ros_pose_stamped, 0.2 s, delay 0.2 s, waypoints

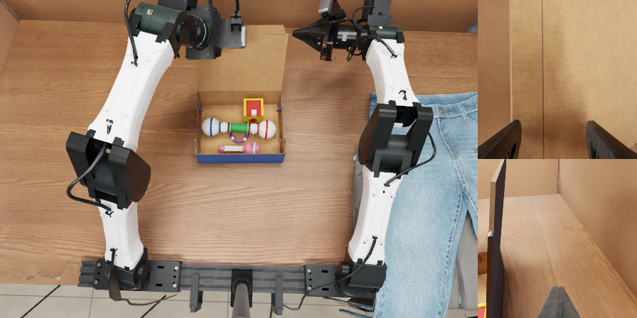R 567 -121 210, 21 96 -18, 98 -22 -2, 0. L 508 67 263, 51 -38 -77, -84 -2 -55, 42. Camera -8 6 910, 33 1 -94, 3 -100 0
right_pose: {position: {x: 0.5670, y: -0.1206, z: 0.2102}, orientation: {x: -0.604, y: -0.476, z: -0.494, w: 0.405}}
right_gripper: {position: 0.0000}
left_pose: {position: {x: 0.5080, y: 0.0674, z: 0.2635}, orientation: {x: -0.631, y: 0.698, z: -0.332, w: 0.065}}
left_gripper: {position: 0.0423}

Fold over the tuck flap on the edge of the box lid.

right_pose: {position: {x: 0.5671, y: -0.1205, z: 0.2097}, orientation: {x: -0.604, y: -0.477, z: -0.494, w: 0.404}}
left_pose: {position: {x: 0.5004, y: 0.0750, z: 0.2913}, orientation: {x: -0.623, y: 0.695, z: -0.351, w: 0.077}}
left_gripper: {position: 0.0422}
